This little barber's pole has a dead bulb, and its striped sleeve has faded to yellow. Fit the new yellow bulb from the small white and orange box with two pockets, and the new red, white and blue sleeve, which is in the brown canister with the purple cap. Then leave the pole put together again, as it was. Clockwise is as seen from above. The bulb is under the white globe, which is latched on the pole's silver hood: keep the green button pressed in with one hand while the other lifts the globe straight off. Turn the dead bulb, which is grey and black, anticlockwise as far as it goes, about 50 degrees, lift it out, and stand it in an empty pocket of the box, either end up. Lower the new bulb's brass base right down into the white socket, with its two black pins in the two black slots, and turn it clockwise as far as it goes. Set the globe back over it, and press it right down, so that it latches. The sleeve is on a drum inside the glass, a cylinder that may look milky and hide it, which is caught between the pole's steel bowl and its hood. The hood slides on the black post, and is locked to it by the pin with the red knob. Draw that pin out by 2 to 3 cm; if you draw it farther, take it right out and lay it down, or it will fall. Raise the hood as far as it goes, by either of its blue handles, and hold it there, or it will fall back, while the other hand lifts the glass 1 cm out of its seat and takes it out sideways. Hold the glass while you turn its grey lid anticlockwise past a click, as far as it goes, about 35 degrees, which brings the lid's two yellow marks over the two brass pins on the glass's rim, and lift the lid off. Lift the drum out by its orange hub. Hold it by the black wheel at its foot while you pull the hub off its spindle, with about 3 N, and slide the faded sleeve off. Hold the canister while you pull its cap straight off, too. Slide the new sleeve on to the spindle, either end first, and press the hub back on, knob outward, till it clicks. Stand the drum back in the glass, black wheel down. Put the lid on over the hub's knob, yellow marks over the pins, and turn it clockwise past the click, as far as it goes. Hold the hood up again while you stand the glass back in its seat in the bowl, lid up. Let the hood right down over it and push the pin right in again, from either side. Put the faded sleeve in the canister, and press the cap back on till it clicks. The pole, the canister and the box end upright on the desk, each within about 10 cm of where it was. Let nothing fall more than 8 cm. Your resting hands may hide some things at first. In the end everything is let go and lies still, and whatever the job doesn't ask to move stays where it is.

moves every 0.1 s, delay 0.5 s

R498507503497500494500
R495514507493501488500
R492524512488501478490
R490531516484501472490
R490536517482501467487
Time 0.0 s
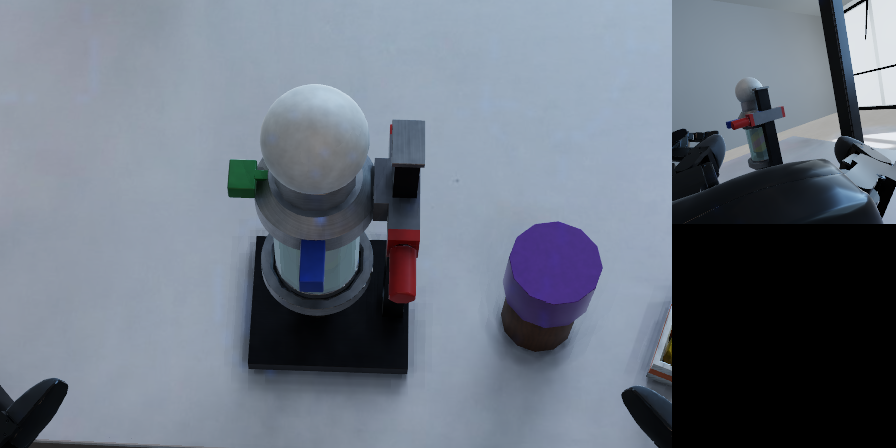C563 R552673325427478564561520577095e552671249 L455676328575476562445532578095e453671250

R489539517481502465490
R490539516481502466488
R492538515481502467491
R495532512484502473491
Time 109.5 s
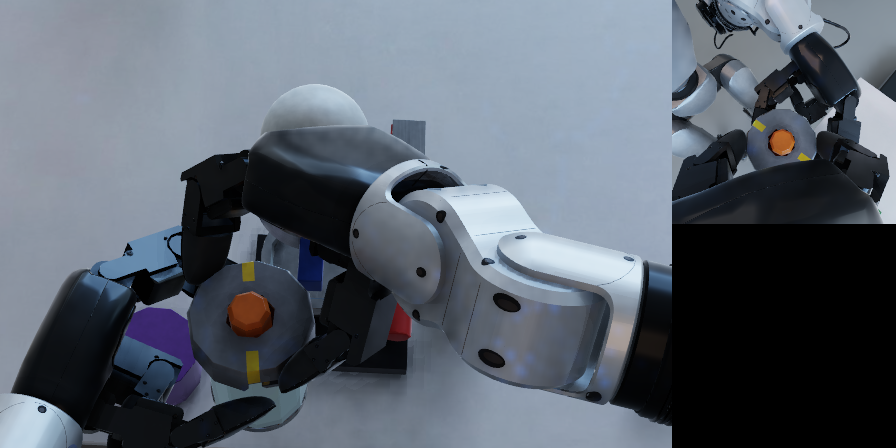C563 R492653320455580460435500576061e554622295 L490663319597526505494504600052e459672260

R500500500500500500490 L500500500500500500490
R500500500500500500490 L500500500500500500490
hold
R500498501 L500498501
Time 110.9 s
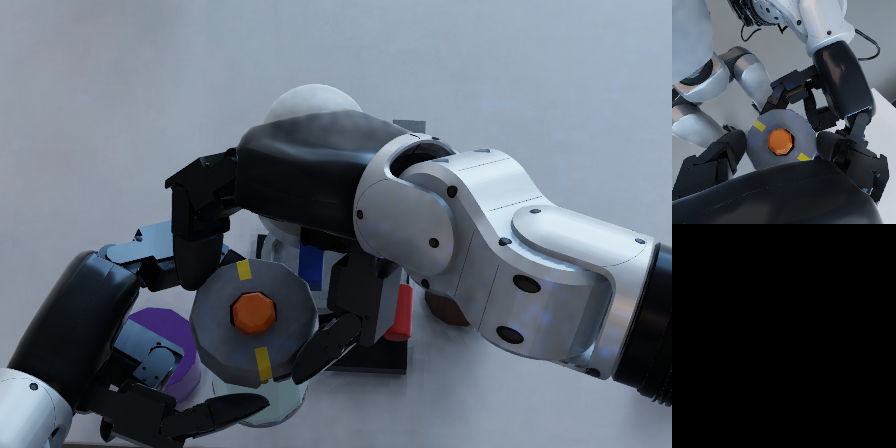C563 R493652320460580455426501567061e554621295 L491662320597526497502502600052e457671262

R512482505502508500490 L500505499499495499490
R520474506502513500490 L500501500499490498490
R534464507501520500490 L500500499499492499490
R540458507501523501490 L500501499500496500490
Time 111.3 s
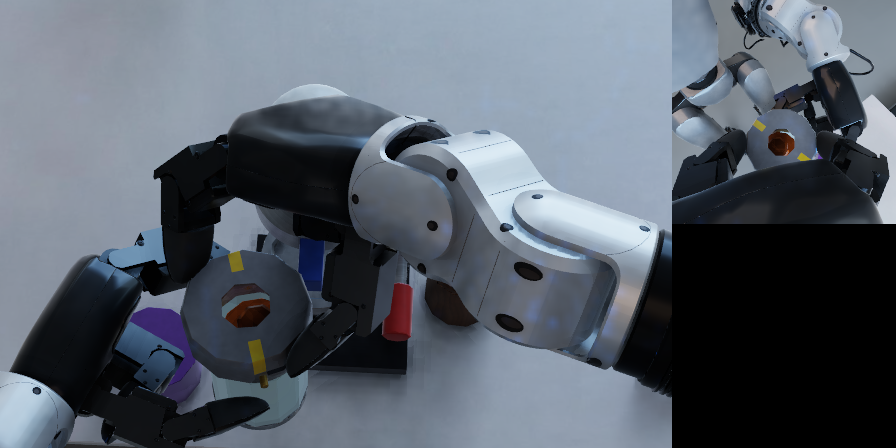C563 R492648319461580454424501566061e555619295 L490665320596526497502502600052e458671261

R548478511501531500490 L500503498
R549502511500535500490 L500503498
R542531512500533500490 L500503498
R534547512501529500490 L500503499
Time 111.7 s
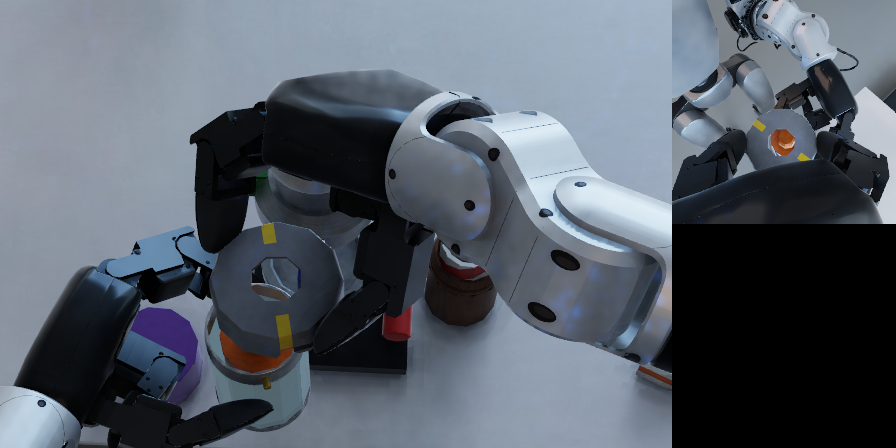C563 R499640321456580460433501574061e559615291 L490665320597524505495502600052e459672259

R527555512502526499490
R526553513503526499490e507540496
R526552514503525499490e505542495
R526551515504525499490
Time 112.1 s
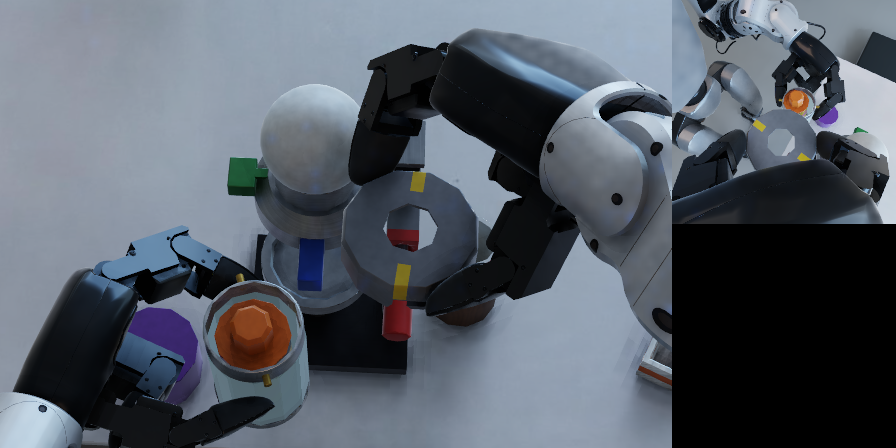C563 R516638324443580480467501594061e567615285 L490666320597524505494502600052e460672258

R528549518505526498490
R529552518505526498490
R530553518504526498490
R530553517504525498490
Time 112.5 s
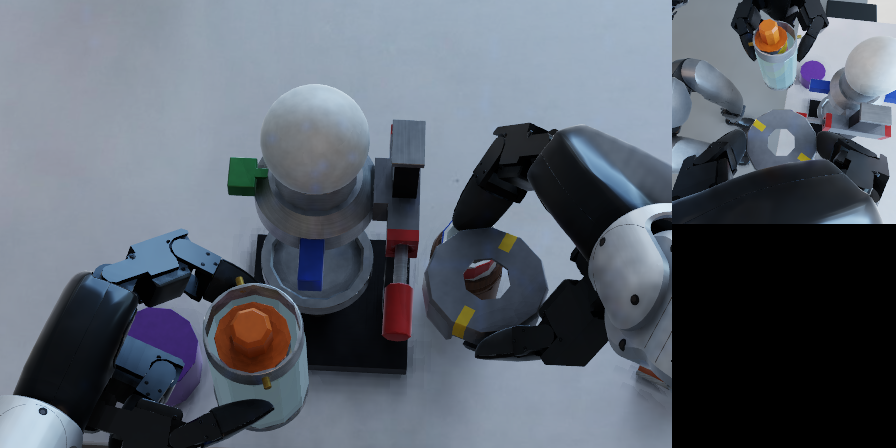C563 R524661326440580494497504600061e570628283 L490666320597524505494502600052e460672258

R528550516504523497490
R525549513503520497490
R519541509502513497490
R514534505502506496490
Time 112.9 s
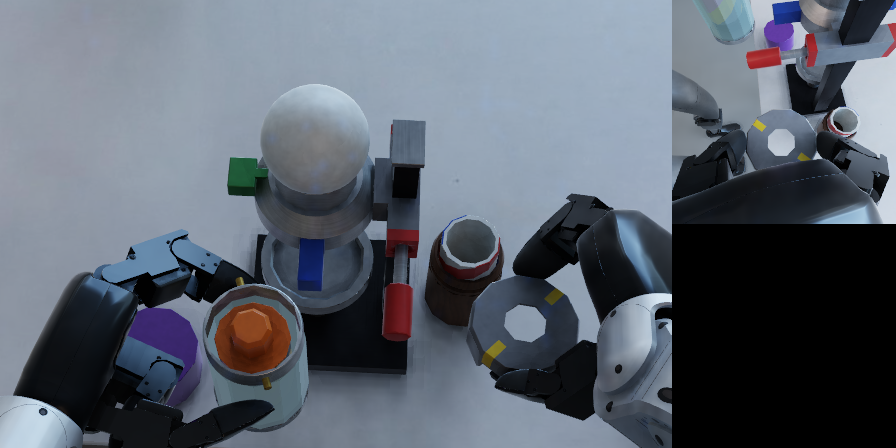C563 R533681329442580514527503596061e569642280 L490666320597524505494502600052e460672258

R508519502502501497490
R505509500
R504503499
R503502498
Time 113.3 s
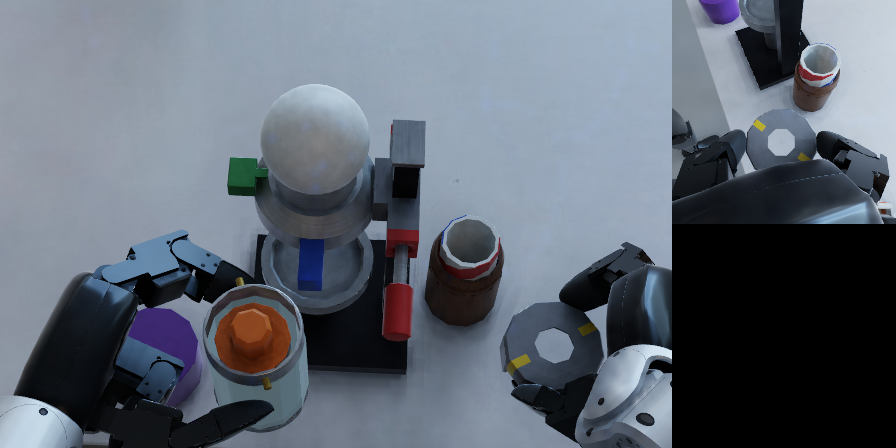C563 R539699333447580529550501587061e565651278 L490666320597524505494502600052e460672258

R503502498499499497490
R503502497
R502502498
hold
